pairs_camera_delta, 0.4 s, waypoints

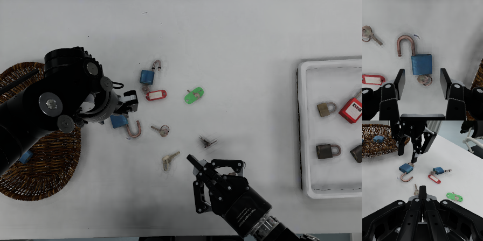R 24 78 587, -67 -61 43, 63 -77 -11, 0. L -147 -9 656, 4 20 98, -97 25 -1, 52. Camera 703, -2 -12 -99

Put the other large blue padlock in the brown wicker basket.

R: position x=+0 y=+0 z=+0 rotation rx=-0.1 ry=+0.0 rz=+0.0 | L: position x=-1 y=+3 z=+13 rotation rx=-0.1 ry=-0.2 rz=+0.2 grip=+1
